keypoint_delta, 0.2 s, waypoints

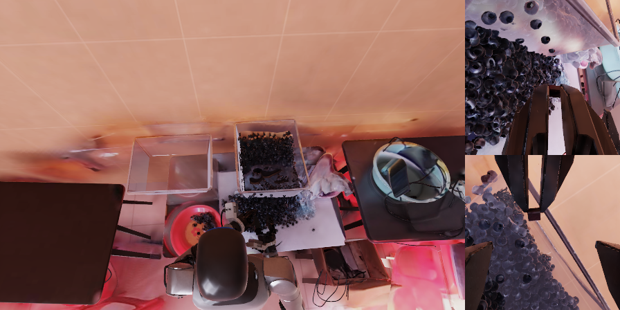R 112 954 177, -24 -27 93, 55 -83 -10, 70. L 79 939 199, 67 40 62, 57 -81 -9, 8. Camera 1073, 0 90 43, 100 0 0

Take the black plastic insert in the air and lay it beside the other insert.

R496499500498494498495503500 L502500496498504498507492497
